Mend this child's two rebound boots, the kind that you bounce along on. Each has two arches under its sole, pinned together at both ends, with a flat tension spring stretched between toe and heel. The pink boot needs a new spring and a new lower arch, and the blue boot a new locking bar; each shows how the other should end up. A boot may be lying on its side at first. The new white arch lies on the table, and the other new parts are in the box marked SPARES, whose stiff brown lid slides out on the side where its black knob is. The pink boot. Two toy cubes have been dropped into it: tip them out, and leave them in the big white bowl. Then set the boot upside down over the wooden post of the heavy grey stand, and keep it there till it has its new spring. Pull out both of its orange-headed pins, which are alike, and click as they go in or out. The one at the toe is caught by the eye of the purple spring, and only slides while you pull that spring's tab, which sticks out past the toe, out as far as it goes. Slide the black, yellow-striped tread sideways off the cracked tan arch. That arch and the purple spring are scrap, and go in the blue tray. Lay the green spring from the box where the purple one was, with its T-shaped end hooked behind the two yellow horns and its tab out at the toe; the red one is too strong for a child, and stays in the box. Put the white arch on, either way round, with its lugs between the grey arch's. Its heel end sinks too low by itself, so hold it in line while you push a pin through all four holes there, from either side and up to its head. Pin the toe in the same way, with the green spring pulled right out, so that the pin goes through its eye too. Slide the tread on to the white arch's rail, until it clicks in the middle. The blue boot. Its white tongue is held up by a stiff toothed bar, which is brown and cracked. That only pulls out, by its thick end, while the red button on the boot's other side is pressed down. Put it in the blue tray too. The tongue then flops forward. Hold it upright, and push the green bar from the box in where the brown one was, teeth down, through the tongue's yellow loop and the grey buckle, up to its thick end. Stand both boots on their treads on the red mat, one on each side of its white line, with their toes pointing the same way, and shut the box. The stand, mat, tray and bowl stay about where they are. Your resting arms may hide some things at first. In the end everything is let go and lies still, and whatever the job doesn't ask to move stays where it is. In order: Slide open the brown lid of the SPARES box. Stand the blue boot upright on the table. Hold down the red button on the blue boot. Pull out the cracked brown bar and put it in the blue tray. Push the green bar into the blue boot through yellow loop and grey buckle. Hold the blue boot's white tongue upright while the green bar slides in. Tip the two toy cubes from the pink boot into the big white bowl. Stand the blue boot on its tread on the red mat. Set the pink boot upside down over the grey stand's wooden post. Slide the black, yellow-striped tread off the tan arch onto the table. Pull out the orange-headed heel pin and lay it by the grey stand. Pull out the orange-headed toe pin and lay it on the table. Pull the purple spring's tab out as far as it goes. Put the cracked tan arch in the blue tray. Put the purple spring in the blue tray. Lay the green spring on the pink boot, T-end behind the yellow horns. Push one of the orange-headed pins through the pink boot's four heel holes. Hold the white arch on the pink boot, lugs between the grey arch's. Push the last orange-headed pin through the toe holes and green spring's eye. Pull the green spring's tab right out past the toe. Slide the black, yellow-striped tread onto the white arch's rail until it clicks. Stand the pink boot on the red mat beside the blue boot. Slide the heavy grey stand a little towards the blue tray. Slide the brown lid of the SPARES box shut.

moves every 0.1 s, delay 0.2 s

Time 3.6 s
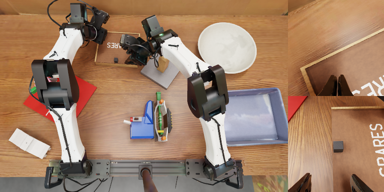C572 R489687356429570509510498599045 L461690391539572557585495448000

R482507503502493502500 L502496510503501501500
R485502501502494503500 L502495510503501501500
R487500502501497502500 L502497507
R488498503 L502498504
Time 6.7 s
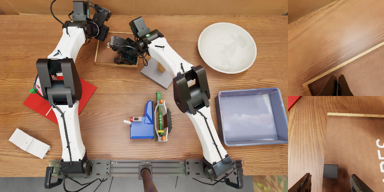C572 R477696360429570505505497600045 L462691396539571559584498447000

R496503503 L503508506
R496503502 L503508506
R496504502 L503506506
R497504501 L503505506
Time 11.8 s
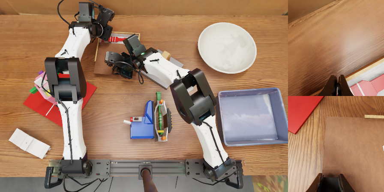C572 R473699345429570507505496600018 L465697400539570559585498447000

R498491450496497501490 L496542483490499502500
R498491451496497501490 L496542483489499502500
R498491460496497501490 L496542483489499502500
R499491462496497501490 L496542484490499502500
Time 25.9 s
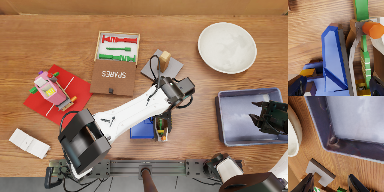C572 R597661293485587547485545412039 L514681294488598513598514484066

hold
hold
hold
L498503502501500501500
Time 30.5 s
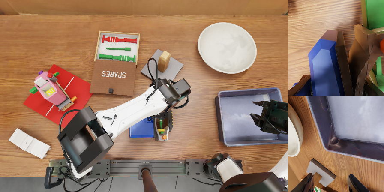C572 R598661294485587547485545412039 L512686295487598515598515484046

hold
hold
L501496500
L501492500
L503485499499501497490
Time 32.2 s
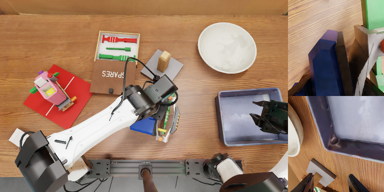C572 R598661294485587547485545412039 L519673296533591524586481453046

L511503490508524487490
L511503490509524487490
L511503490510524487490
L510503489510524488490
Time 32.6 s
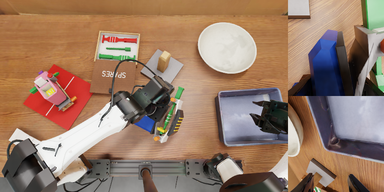C572 R598661294485587547485545412039 L522672296551582526572476435046

L511503489511524489490
L511502489512524489490
L511502489513524489490
L510502489514524489490
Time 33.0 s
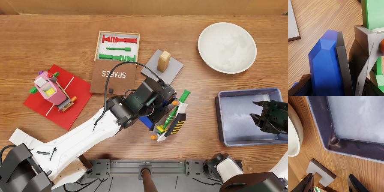C572 R598661294485587547485545412039 L525671296566571526555479419046

L510502488515523490490
L509508488514523491490
L509514487513523493490
L508511489514522493490
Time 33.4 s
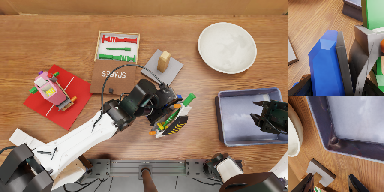C572 R598661294485587547485545412039 L528670297578558524537489408046

L508510490515521493490
L508506495517518494490
L507502498519516494490
L505506496512512497490
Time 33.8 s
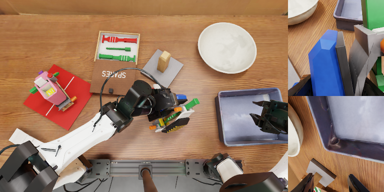C572 R598661294485587547485545412039 L531667298586545522522506403046

L502512492505510500490
L500516490500508501490
L500516490498507500490
L500516491497506500490
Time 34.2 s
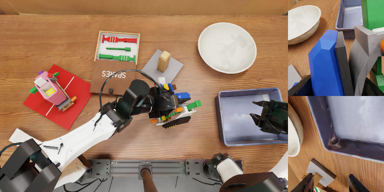C572 R598661294485587547485545412039 L533665300590538522515520403046

L500516491497505500490
L500514492497504501490
L500507495499503500490
L501500498
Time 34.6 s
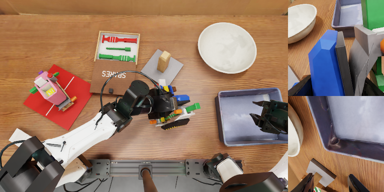C572 R598661294485587547485545412039 L532668298590539518512519402046

hold
hold
hold
L503501500506504498490
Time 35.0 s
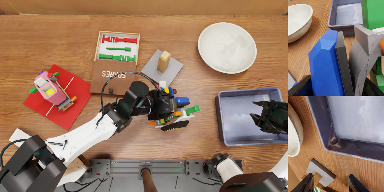C572 R598661294485587547485545412039 L532668297591538516510518402046

L506501500512509496490
L507503498517513496490
L506505495519515497490
L507505494520516497490
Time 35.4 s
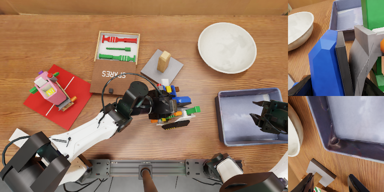C572 R598661294485587547485545412039 L534668298593533515506526404046

L507504494521516496490
L508500496522515495490
L509498497523514495490
L509498497523514495490
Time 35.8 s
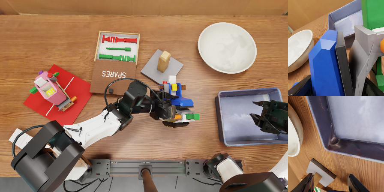C572 R598661294485587547485545412039 L536669298597524507495546411046

L510497499523513495490
L510495501524512494490
L512491503526512493490
L513489505527511493490
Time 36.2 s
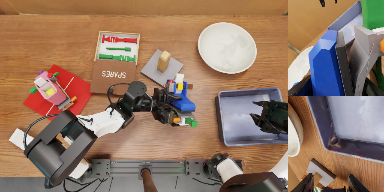C572 R598661294485587547485545412039 L539670298599517498487565425046

L514487507528511492490
L514486508528511491490
L514488508528510492490
L513490506527510492490
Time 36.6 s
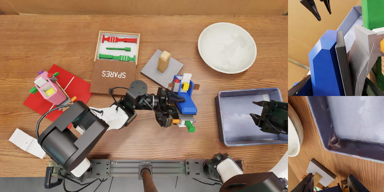C572 R598661294485587547485545412039 L542670298599510489485582445046

L513491506528510492490
L513492506528510492490
L512492506528509491490
L512492506528509491490
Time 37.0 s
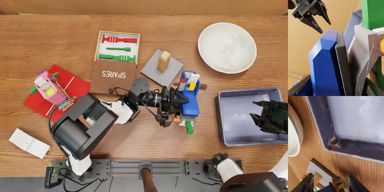C572 R598661294485587547485545412039 L545670299598506479487594467046

L513493506527509491490
L513494506528509491490
L513495505528509490490
L514498504527510491490
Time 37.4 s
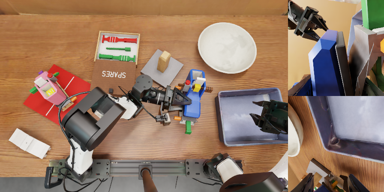C572 R598661294485587547485545412039 L548670300595504469493599491046

L516501503525511491490
L513506503517507494490
L509510502510504497490
L507511502504501499490
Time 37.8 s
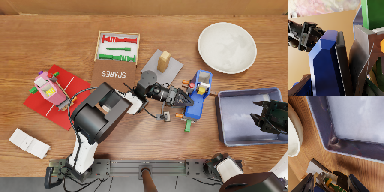C572 R598661294485587547485545412039 L551671301591503459502599514046

L507507504
L507501505503499499490
L507500505503499498490
L507500505504499498490
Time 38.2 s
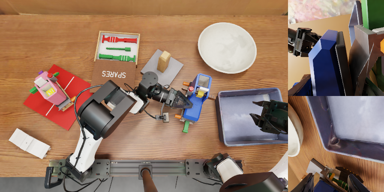C572 R598661294485587547485545412039 L551676300590504457503599516046

L507503504503499498490
L507504504
L507503504
L506500505
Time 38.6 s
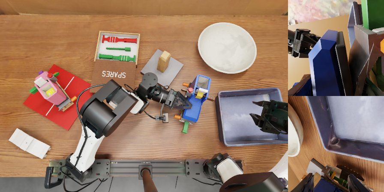C572 R598661294485587547485545412039 L551679300590504456504598517046

L507497505
L507496505
L507496505
L507495505
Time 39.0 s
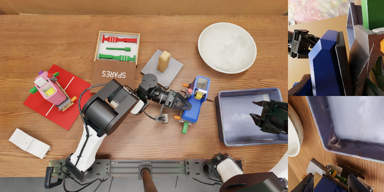C572 R598661294485587547485545412039 L551680299590504456504599517046

L506496505
L505497504
L503499503
L502500501
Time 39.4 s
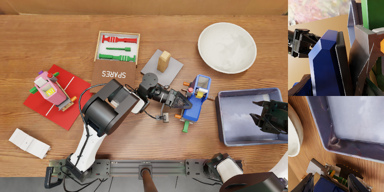C572 R598661294485587547485545412039 L552679300590504457505598518046

hold
hold
hold
hold
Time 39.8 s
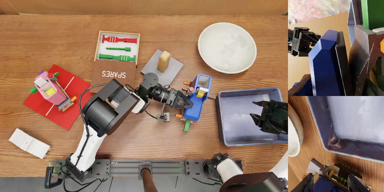C572 R598661294485587547485545412039 L553678301591504458505598519046

hold
L498505504498500501490
L496508507497499501490
L495509507497499501490
L496508504
